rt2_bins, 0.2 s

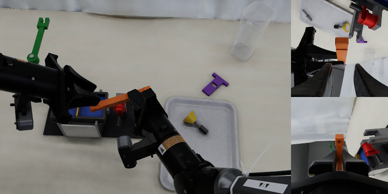R 296 5 197, 81 55 -20, -18 -9 -98, 9. L 276 89 235, 20 -73 -65, 90 40 -18, 26. Camera -15 -45 743, 50 4 -86, 8 -100 0

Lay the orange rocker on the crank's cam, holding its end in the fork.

0 128 128 128 128 128 129 255 128 128 128 128 128 128 187
